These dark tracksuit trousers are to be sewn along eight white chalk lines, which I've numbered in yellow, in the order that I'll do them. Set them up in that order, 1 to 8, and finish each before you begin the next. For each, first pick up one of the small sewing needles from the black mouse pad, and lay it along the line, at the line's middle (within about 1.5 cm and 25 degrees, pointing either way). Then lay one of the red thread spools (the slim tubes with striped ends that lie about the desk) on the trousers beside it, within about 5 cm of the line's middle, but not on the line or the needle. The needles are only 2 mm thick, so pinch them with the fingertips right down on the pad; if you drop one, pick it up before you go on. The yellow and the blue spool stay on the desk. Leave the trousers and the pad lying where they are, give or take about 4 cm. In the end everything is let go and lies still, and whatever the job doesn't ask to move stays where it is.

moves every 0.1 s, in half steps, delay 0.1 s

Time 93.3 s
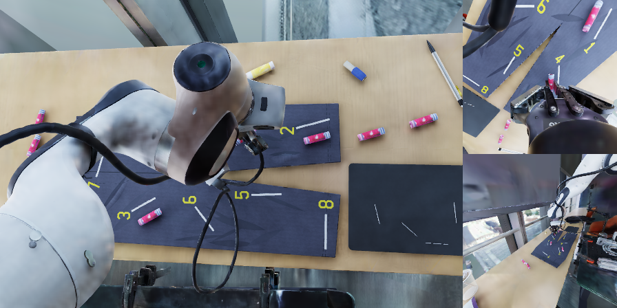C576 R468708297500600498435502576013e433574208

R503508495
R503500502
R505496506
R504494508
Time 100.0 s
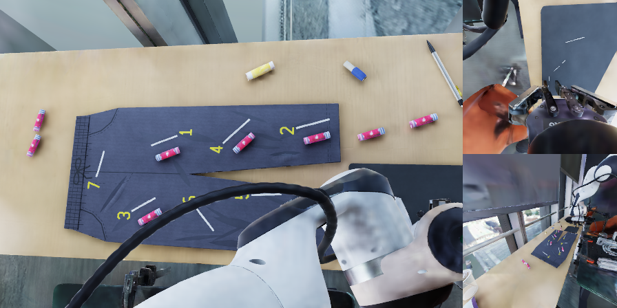C576 R554710247519598497507502600022e461574208

R508524498
R510520500
R512516501
R511514502
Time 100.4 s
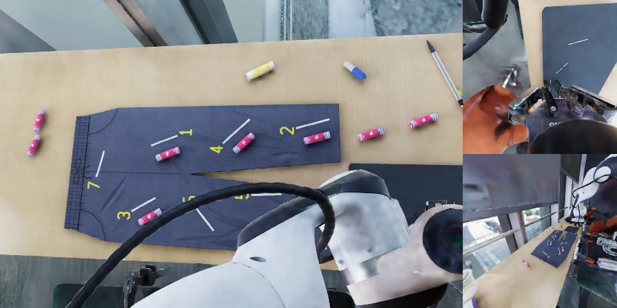C576 R553712247518598497507502600022e461575209

R511512502
R511510502
R506510502500496500478
R503510502499498502478
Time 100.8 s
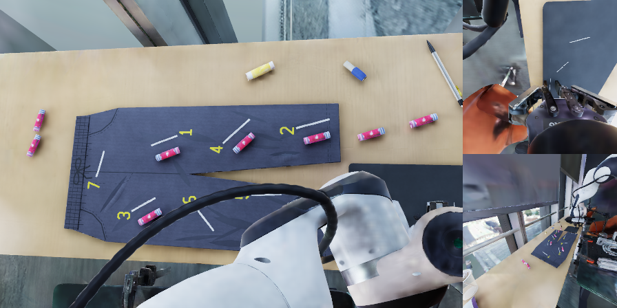C576 R554712247520598498505501600021e462575209

R500510500499500502480
R498510496499500502490
R495498504
R494486505
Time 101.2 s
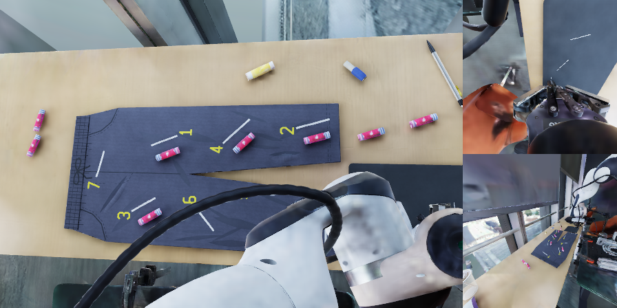C576 R555712247520598498505501600001e462575208

R494472527
R491458549
R491460545
R491464530
R492474512494504501500
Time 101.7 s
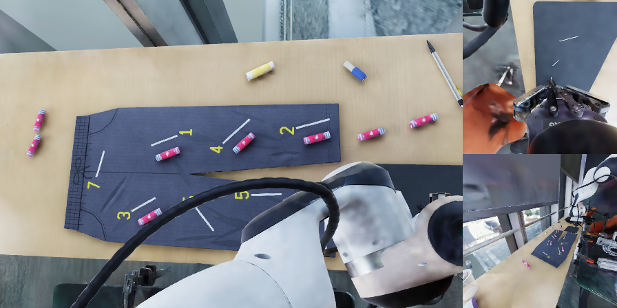C576 R555710252519598500503499600001e462575209

R496480499494504501500
R495482497494504501500
R495482497494504501500
R496484499
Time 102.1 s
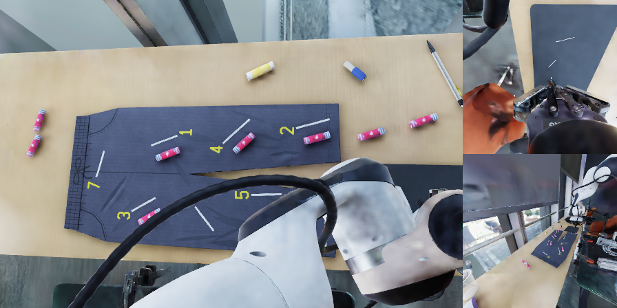C576 R555709253519598499504500600001e461575209

R494488501
R496492502
R497496501
hold
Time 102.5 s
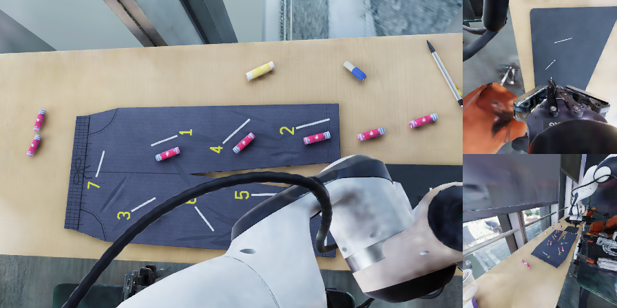C576 R554707253519598497505502600001e460575209

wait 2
R490490508
R480482515
R443474527
R411468534502498501500
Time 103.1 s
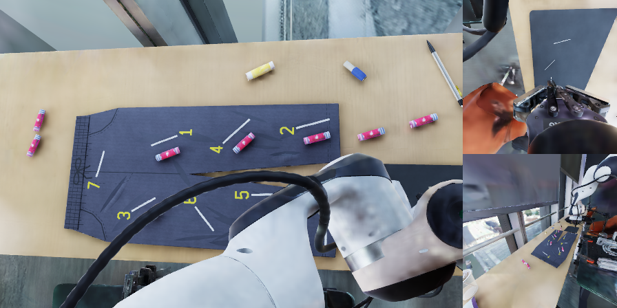C576 R553706254519598497505502600001e458574209

R368468538500496500500
R335470532
R318476526500496500500
R312480519
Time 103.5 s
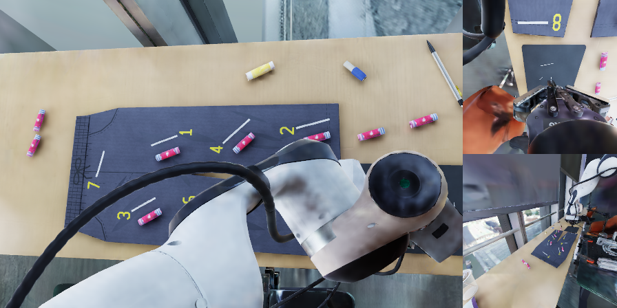C576 R536702262519598497503502600001e448570207

R316486514502496501500
R322490512
R330496512503496499500
R336502514504496498500
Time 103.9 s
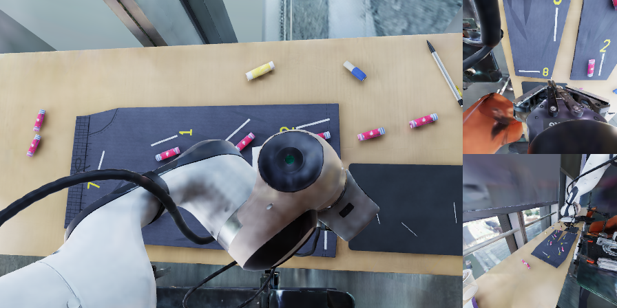C576 R507701268518598497501503600001e432566202

R361510512504496498500
R385516509504496498500
R423522506505498496500
R452526503505500496500
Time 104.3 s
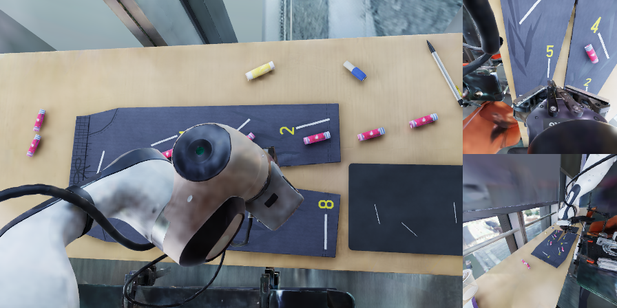C576 R483703270518598497498504600001e422564198

R477528501505500496500
R493530503505500496500
R503524502505500496500
R507520505505500496500
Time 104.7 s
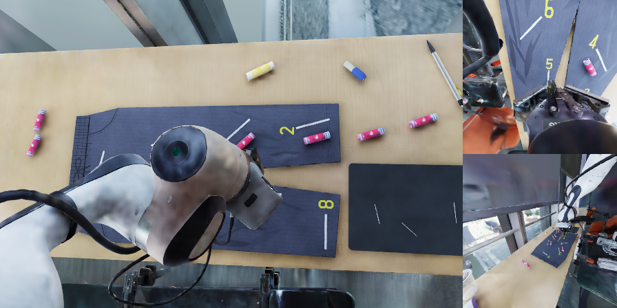C576 R478706270518598496498504600001e419565198

R508514506507502497500
R507512507507502497500
R507510507507502497500
R507510507507500497500
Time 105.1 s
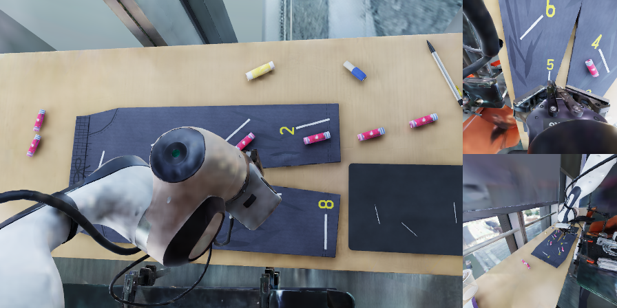C576 R478707270519598496498504600001e419566198

R507510505
R504508501
R503504499
hold
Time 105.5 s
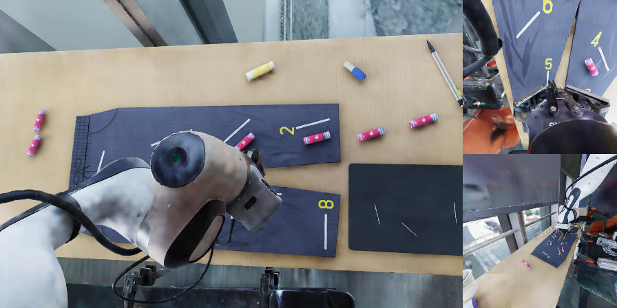C576 R478708271520598499499502600001e419567199

hold
hold
hold
hold
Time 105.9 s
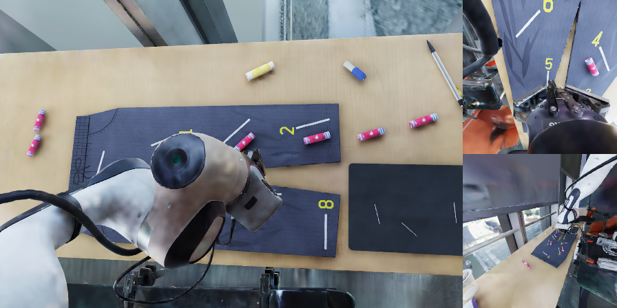C576 R479708271520598499498502600001e419567199

hold
hold
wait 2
R497502491501504503500
R496506481501508503500
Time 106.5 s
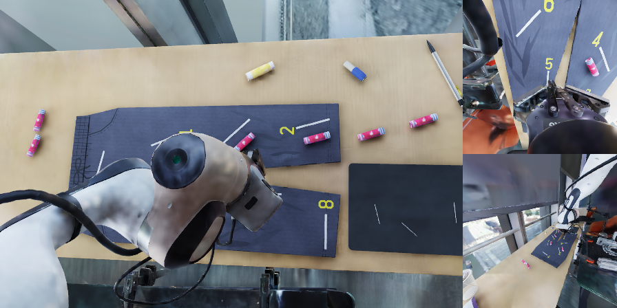C576 R479708271520598499498502600001e419567199

R497508483500506500500
R495510489
R494506498500502500514
R494504501502502501512
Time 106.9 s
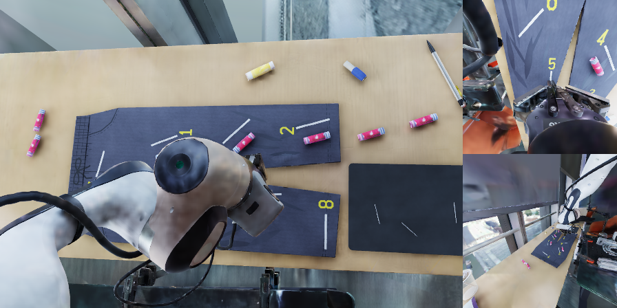C576 R479709269519598498500502600002e419567199

R501488506502502501510
R509474508
R536460525499496504523
R562446540499490509524
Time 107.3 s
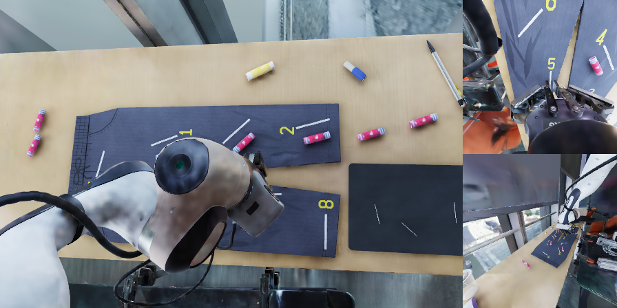C576 R480708270520598499500501600014e421567199

R599448561497484512522
R628452575493480517513
R645468585494476520500
R651484594494474520500
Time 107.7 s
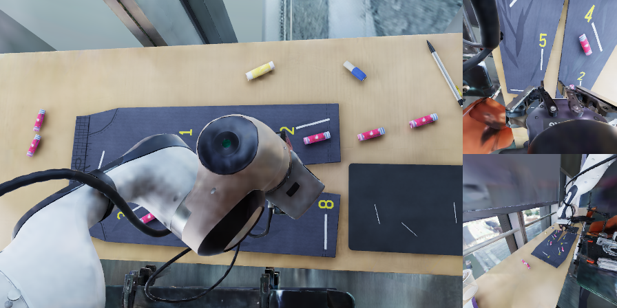C576 R494701277515599501493500600036e429566202

R646506595493474517500
R640526593493474514500
R617546585490476510500
R596558575490478510500
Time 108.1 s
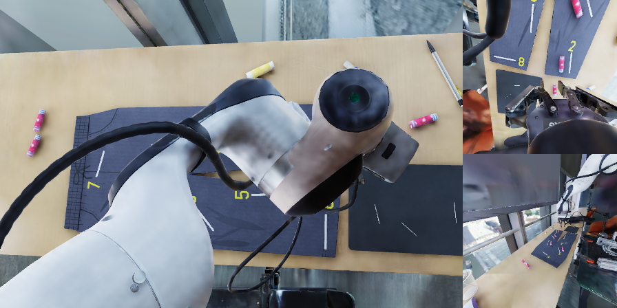C576 R517697289504600504481497598036e448572208

R564564558490482508500
R539564546489488505500
R513552531492492502500
R498538521492494502500
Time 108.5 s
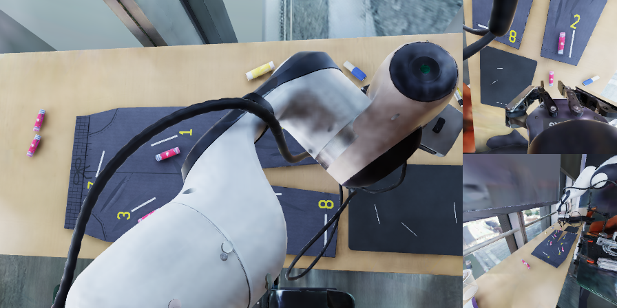C576 R529702296501600503474497597036e459583213

R489526512492496502500
R487518508493498503500
R491516503493498503500
R490516500493498503500
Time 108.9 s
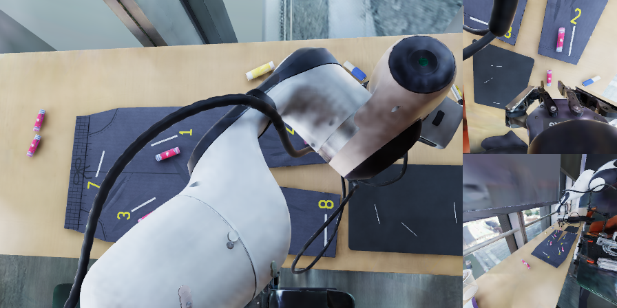C576 R530704298501600503473498596036e460586214

R493516500494500501500
R497514501
R500508500
hold
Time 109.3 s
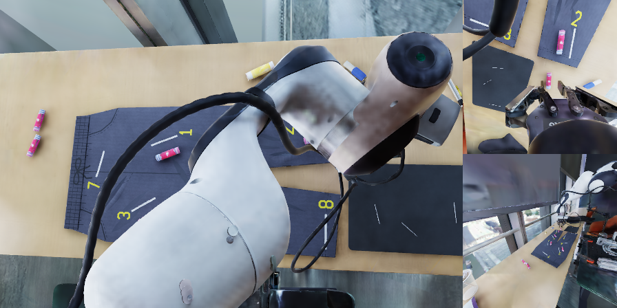C576 R528707298500600501472499596036e460588215

hold
R501494498
R502496497
R501496496
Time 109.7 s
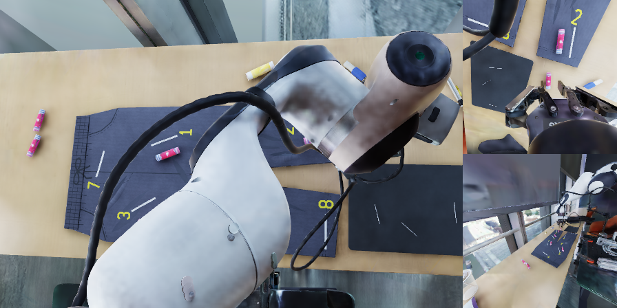C576 R529707298500600500472500596036e460589215

R501496496
R498498496
R498498496
R498498496
R498498496
R499512497
R499526497
R499536497
R499542497
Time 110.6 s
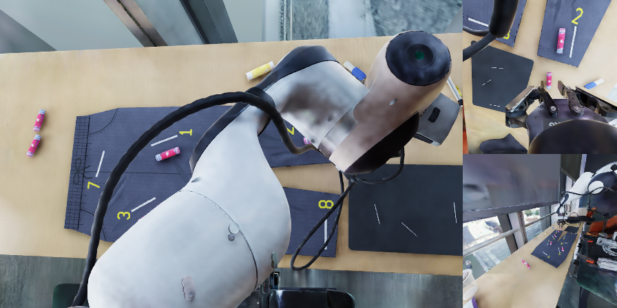C576 R529707298500600500473500596036e460589215

R500538500
R501528506
R502520511
R504514515
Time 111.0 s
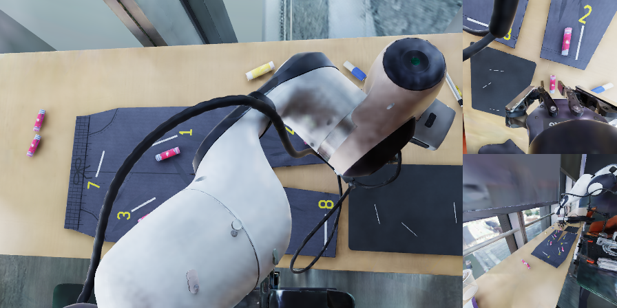C576 R528711296500600497473502596036e460591216

R504512515
R504512515
R504512515506498499464
R505512513506498499464
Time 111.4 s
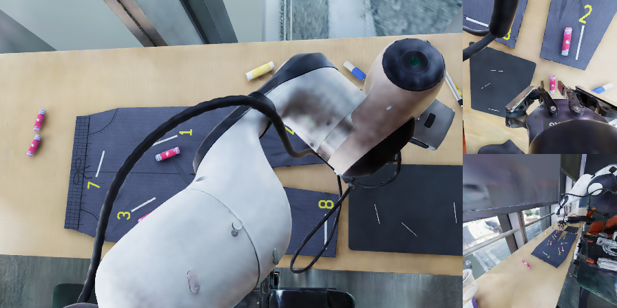C576 R528712296500600498473502596035e461591216

R505510511503498499466
R503508507503498499475
R501504506502498501484
R501504503502498501487
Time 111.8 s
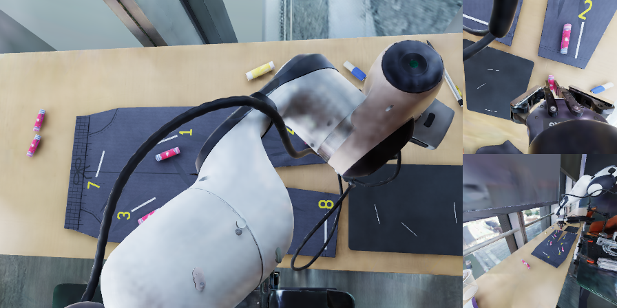C576 R529713298500600499473501596013e461592216

R499492502500498500487
R500482500500498500487
R498464499
R499448497
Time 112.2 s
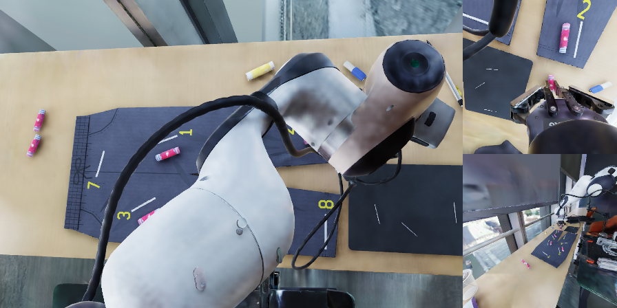C576 R529712298500600500472500596013e461592216

R497452493
R493460488
R490470483
R489478480493500503490
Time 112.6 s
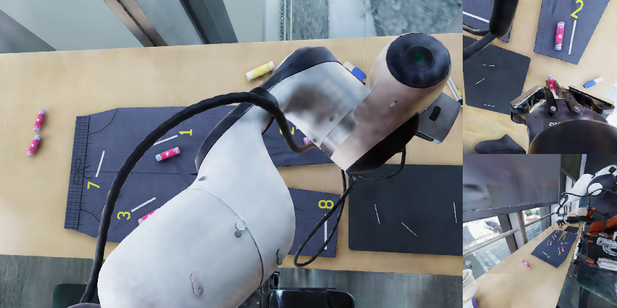C576 R530709300501600502472498596013e461591216

R489480478493500503490
R490482479
R492484483
R493490485
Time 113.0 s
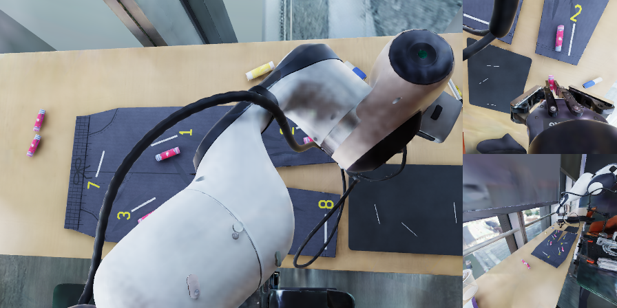C576 R530707299500600501472499596013e461590216

R495496489
R497500493
R499502497
hold
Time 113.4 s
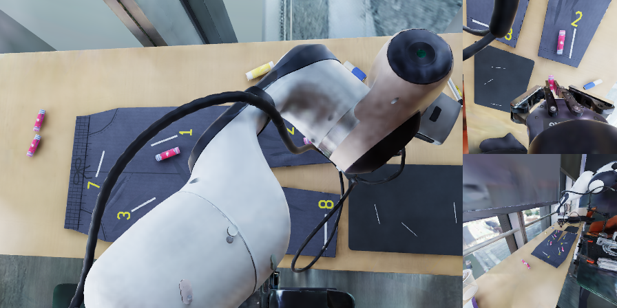C576 R528706297500600499472501596013e460588215

R503502502
R504502505
R504502505
R504502505
R504502505
R504502505
R504502505
R494490498
R486480493
R455472470501508498490
R427466448501512498490
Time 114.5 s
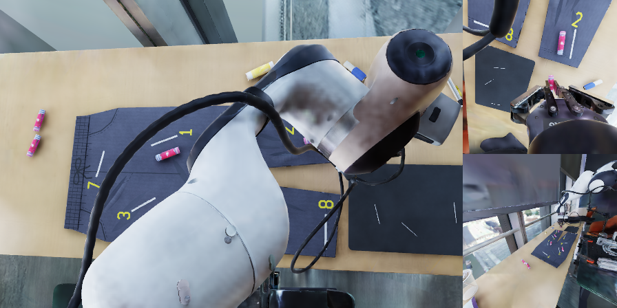C576 R528705297500600499472501596013e459586215

R388468419502518501490
R360470397502520501490
R344478381503522502490
R335484373503524502490
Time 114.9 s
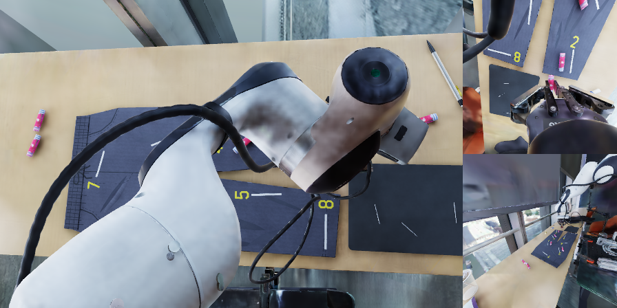C576 R515702289502600498479502598013e449576211

R339494371504524505490
R345502372504526505490
R371510390505522503490
R396516407506520502490
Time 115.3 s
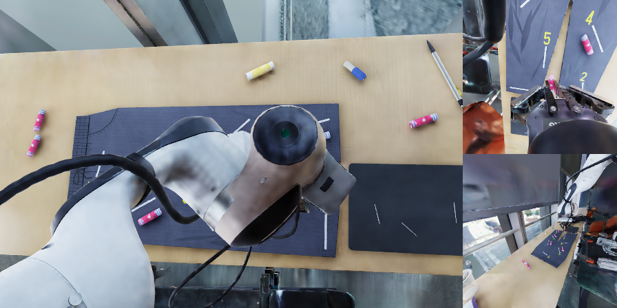C576 R491703273501600497489503599013e437564202

R429518434506516502490
R453520456506514502490
R474518478506510502490
R488516492506508502490
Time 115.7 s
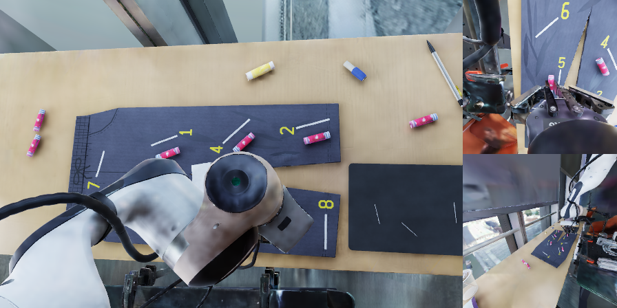C576 R479708262501600497495503600013e432559197

R496508502506506502490
R500504507506506502490
R503500509506504502490
R506500509504504501490
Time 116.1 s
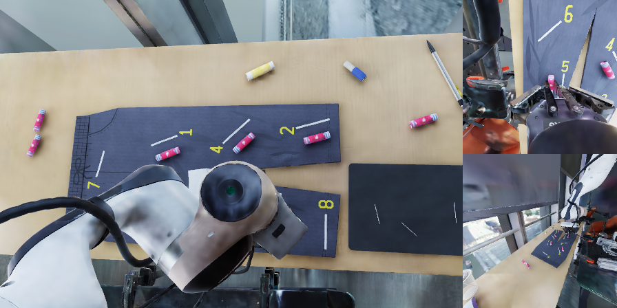C576 R478709260500600498497502600013e432559197

R506500509504504501490
R506500509
R506500509
R503500507
R501498506
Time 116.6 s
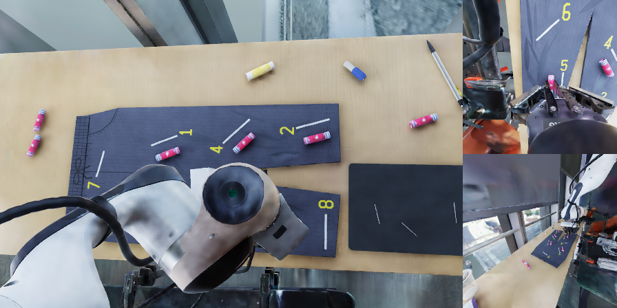C576 R478709261500600499499501600013e432560197

R499498504
R499498504
R499498504
R499498504
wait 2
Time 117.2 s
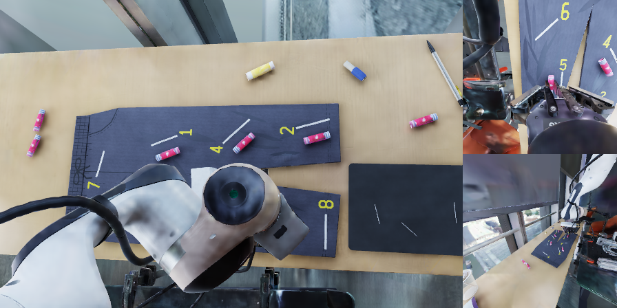C576 R478709261500600500499500600013e432560197

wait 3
R498506499
R498514499500498500490
R498512499500498500514
R503510499500498500514
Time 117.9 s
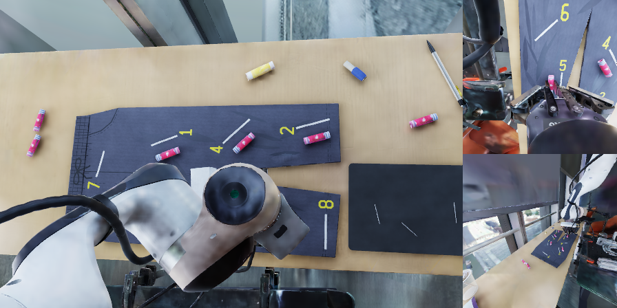C576 R478710261500600500498500600013e433560197

R504494501499498497514
R506480502499500497507
R513468499499492497500
R519458496499482497500
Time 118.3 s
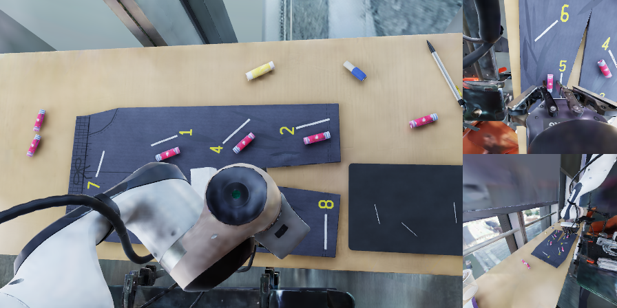C576 R478709262499600500497499600027e433559197

R540454488498458499500
R557456481496438499500
R578464471494414501493
R595470468494400501493
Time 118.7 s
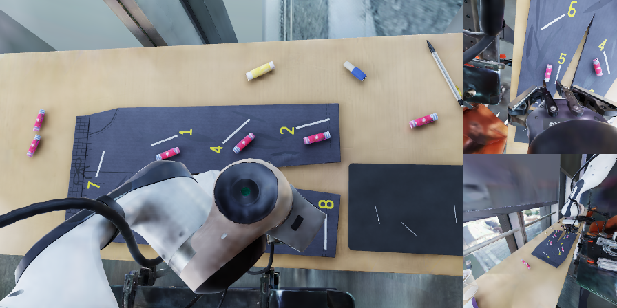C576 R485704263501600502476499597026e437557195

R602478468496390502494
R601484472496386502500
R598490477496384502500
R598494480494384501500
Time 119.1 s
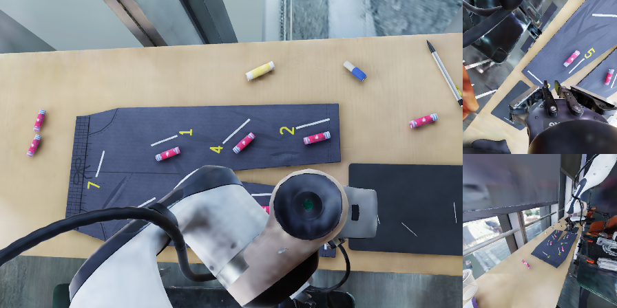C576 R501701259501600502429499570019e447555193

R597500482494382501500
R598506485494382501500
R601512484494382501500
R603518483493382500500
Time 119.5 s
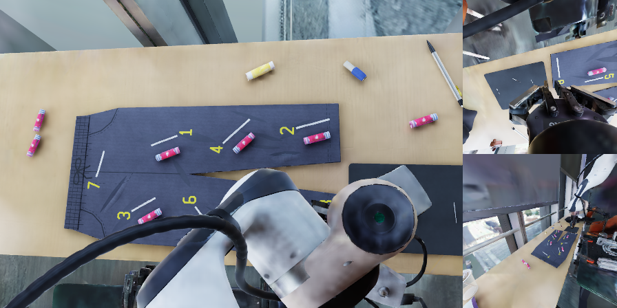C576 R517699257500600503402500517019e458555192

R603528483494384498500
R602536485492386497500
R588542488491398499500
R577546490491410499500
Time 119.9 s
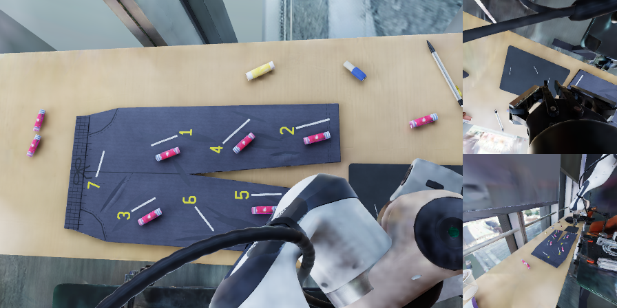C576 R533700254500600503408502460019e469558192

R554550496493434500500
R538552497493452500500
R518544498493470500500
R507534500493482500500
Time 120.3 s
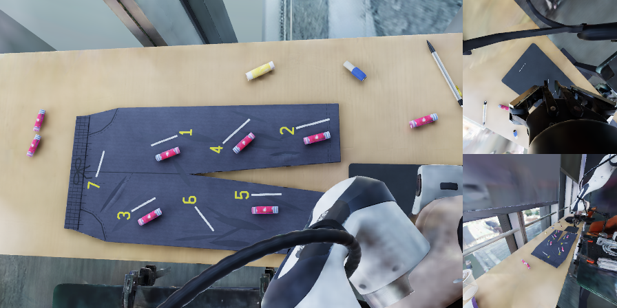C576 R542704253500600503426502432019e476562192

R500526500493490500500
R498520499493494500500
R499518497493496500500
R499518494493498500500
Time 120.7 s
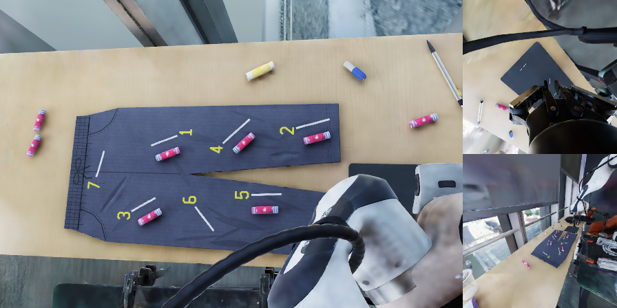C576 R543705254500600503430502429019e477563193

R499518494494498501500
R499514497
R501508498
hold
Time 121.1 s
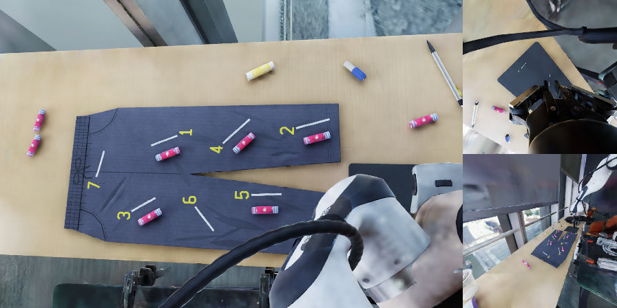C576 R543707253500600500431500427019e478564194

hold
R500496500
R498496499
R499496497
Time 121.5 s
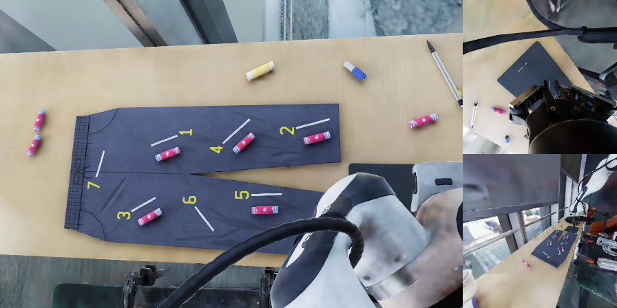C576 R543708253500600500431500427019e478565195

R498496496
R498498496
R498498496
R498498496
R497498498
R497508498
R497520498
R496530499
R496538499
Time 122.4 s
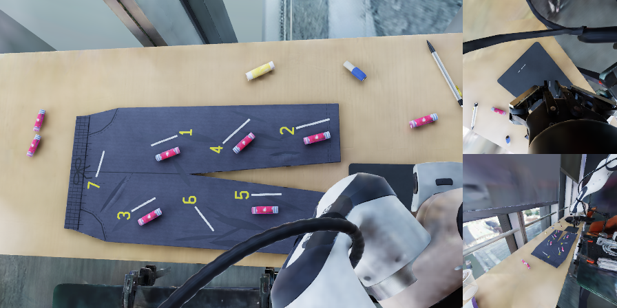C576 R543708253500600500431499428020e478565195

R499538502
R501534506
R505526511
R508520513
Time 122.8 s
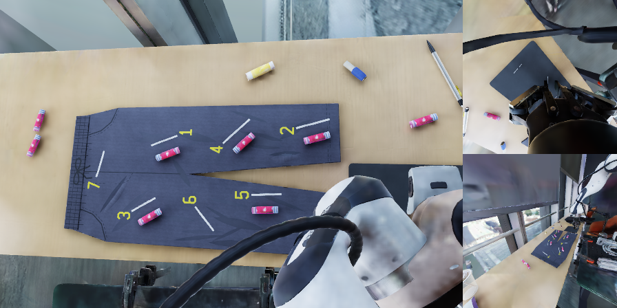C576 R542712251498600498431497428020e479567196

R509516516505502496500
R509514516505502496500
R509512516505502496500
R509512516
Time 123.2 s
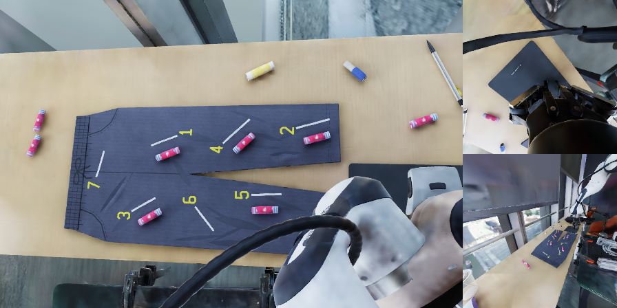C576 R542712252499600498431498428020e479567196

R505512513504500498480
R503512509503500499480
R501512506502500501482
R497512501500500500491
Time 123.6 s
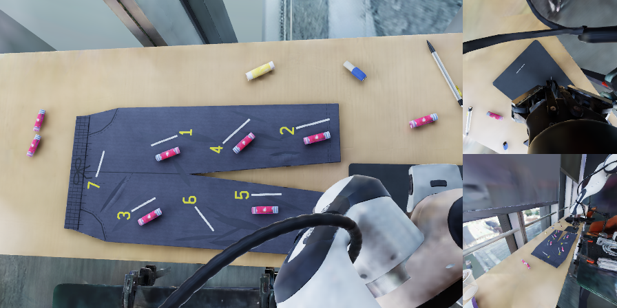C576 R543713253500600500430500428004e479568196

R495498497
R495484497
R495466497
R495446497
R495448497
R495450494
